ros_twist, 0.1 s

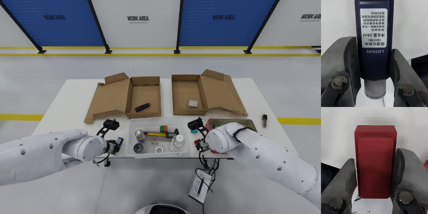R 420 -173 44, 19 9 -98, 39 -92 -1, 33. L 412 260 45, 29 -15 -94, -26 -96 7, 28. Camera 214 24 682, 58 2 -82, 1 -100 -1

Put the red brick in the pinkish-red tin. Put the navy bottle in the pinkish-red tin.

right_twist: {linear: {x: 0.049, y: -0.126, z: 0.150}, angular: {x: -0.01, y: 0.13, z: -0.30}}
right_gripper: {position: 0.027}
left_twist: {linear: {x: 0.012, y: -0.062, z: 0.206}, angular: {x: -0.47, y: 0.08, z: -0.08}}
left_gripper: {position: 0.022}
